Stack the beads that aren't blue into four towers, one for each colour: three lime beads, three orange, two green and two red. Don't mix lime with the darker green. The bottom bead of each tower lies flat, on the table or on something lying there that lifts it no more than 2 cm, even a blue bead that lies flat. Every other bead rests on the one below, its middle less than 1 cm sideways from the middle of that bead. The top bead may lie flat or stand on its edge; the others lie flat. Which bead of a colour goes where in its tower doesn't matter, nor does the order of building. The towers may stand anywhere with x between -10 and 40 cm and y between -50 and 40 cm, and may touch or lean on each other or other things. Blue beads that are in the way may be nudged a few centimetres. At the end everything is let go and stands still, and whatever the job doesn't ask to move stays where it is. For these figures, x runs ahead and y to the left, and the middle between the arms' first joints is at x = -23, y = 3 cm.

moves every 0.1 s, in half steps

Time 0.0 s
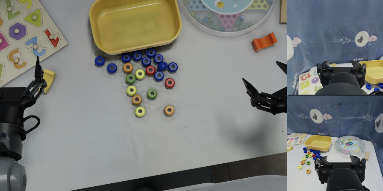C580 R568715304462559571590504544090e613646162 L431714313497527596600501503089e438692153

R486512496496488497460
R473522490491474495460
R458536486488460488461
R449542487486450484480
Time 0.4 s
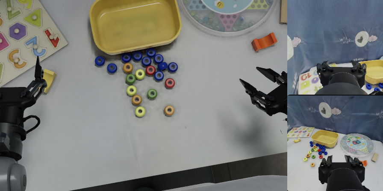C580 R562720301453565559580504560047e621644171 L431714313497527596600501503089e438692153

R442546483484446484492e596470629
R441544485486446482500e590466647
R440546481489444480500
R440548479489444480500
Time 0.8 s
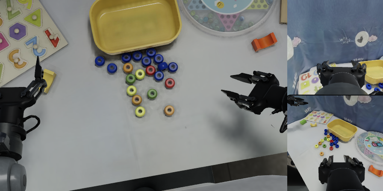C580 R551729298444576533553502584042e637638198 L431714313497527596600501503089e438692153

R442548481491446480500
R442544483493444479500
R442546481495444477500e510440712
R442544483498442475500
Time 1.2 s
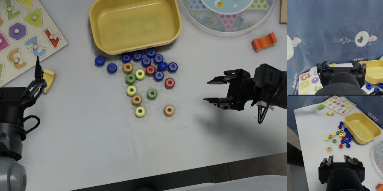C580 R540737295448585510521501598042e641630234 L431714313497527596600501503089e438692153

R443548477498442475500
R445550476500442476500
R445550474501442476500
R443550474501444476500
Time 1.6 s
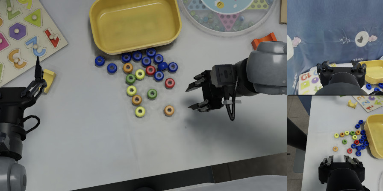C580 R529747291462592494484500599042e628619272 L431714313497527596600501503089e438692153

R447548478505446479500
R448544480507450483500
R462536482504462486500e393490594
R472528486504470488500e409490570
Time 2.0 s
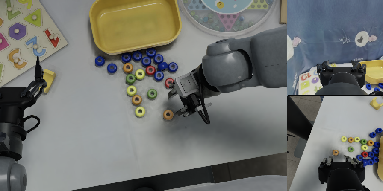C580 R521754288475596488456500590042e609618294 L431714313497527596600501503089e438692153

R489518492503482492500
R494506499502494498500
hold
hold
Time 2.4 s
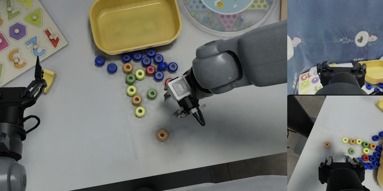C580 R520755288477597488451500587042e603617297 L431714313497527596600501503089e438692153

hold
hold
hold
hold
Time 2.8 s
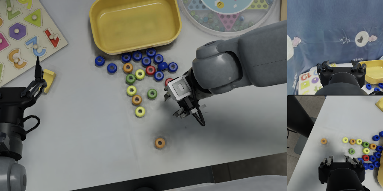C580 R520755288477597488451500587042e604618297 L431714313497527596600501503089e438692153

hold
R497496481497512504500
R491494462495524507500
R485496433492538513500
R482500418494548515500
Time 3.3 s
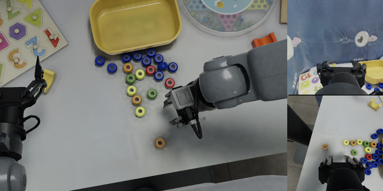C580 R517755281469595492470498595042e610622293 L431714313497527596600501503089e438692153

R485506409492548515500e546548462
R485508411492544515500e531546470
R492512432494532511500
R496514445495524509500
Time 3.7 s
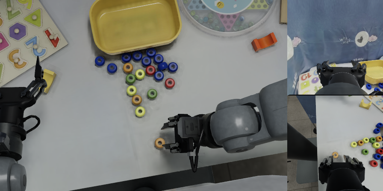C580 R515757268459591500497499600042e617631287 L431714313497527596600501503089e438692153

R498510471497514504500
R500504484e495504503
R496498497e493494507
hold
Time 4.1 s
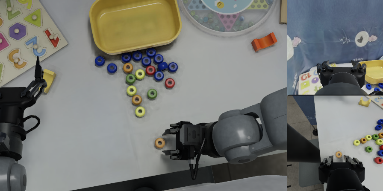C580 R515758265459591500502501600042e617634286 L431714313497527596600501503089e438692153

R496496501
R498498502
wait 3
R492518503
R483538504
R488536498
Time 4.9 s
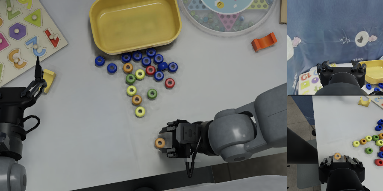C580 R513761266458591501502500600042e614636289 L431714313497527596600501503089e438692153

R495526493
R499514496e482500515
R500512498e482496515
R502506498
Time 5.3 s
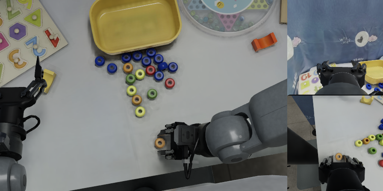C580 R512764265458591500502501600042e611637291 L431714313497527596600501503089e438692153

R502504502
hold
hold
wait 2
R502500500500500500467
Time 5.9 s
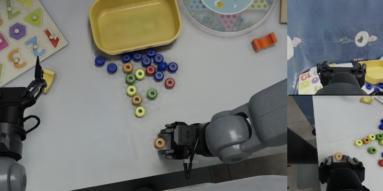C580 R512764265458591500502500600038e610637292 L431714313497527596600501503089e438692153

R500500500500500500467
R500500500500500500477
R500500500500500500484
R500500500500500500484
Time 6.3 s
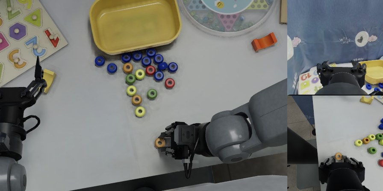C580 R512764265458591500502500600027e611637291 L431714313497527596600501503089e438692153

R500500500500500500484
R500472500
R500446500
R487450531500516502490
R479470564500532502490
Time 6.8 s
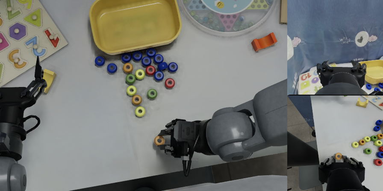C580 R511757268458591502509501600027e613634290 L431714313497527596600501503089e438692153

R469482590502542500490e486504510
R464488594502546500490e475512521
R458490595502544500490
R458492593502544502490
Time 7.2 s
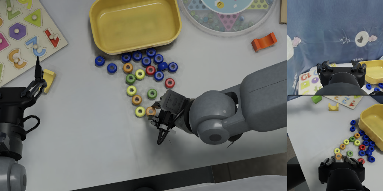C580 R506755288462591517541500591027e609636293 L431714313497527596600501503089e438692153

R458492595502546502490
R458494591500546500490
R457496587500542502490
R458498581502540502490
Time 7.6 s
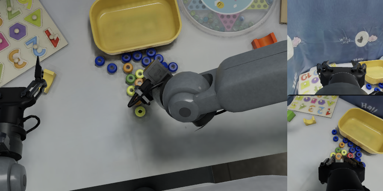C580 R499754307469591529569500573027e601641297 L431714313497527596600501503089e438692153

R471504562500530500490
R474506543500522500490
R487504520500512500490
R492502501
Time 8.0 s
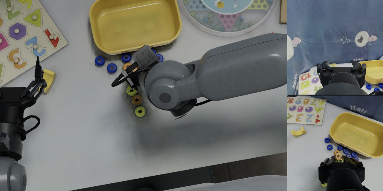C580 R495754315474591533578500563027e596644300 L431714313497527596600501503089e438692153

R499502496
R499502496
R499502496
hold
hold
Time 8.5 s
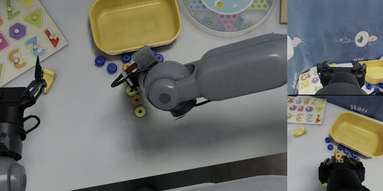C580 R495754314474591532578500563027e595645300 L431714313497527596600501503089e438692153

hold
R493508509
R483516520
R481518521
R481516517
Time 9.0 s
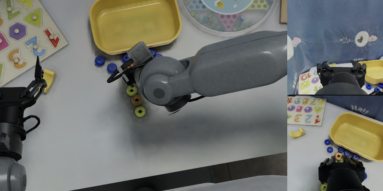C580 R493757318474591533578500563027e593646301 L431714313497527596600501503089e438692153

R489514508
R495514503
R500510500
R500508500
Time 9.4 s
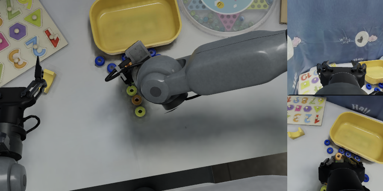C580 R492759318474591532578500563027e591647302 L431714313497527596600501503089e438692153

R500504500
hold
hold
hold
R500500500500500500514
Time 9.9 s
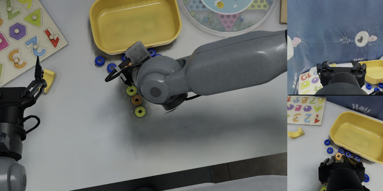C580 R492759318474591532578500563027e591647302 L431714313497527596600501503089e438692153

R500500500500500500513
R500500500500500500510
hold
hold
